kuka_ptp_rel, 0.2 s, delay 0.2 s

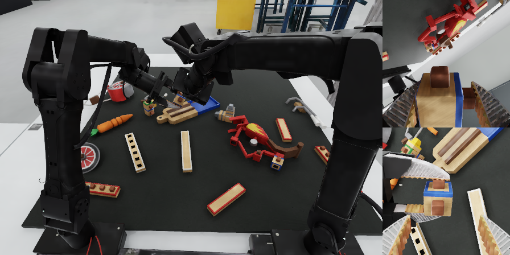R joints 50 101 89 -38 13 54, 344 41 227, 58 30 -75, -6 -91 -41, 58. L joints -10 118 95 -58 61 -62, 387 73 186, -8 -87 -48, 77 -36 53, 42. Camera -195 -3 566, 75 4 -66, 4 -100 -1

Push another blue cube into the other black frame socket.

R: PTP_REL {A1 -0.02, A2 -0.26, A3 -0.60, A4 0.75, A5 -0.01, A6 -0.23}
R: GRIP(57.5)
L: PTP_REL {A1 -0.02, A2 -0.24, A3 -0.51, A4 0.74, A5 0.08, A6 -0.44}
L: GRIP(0.0)
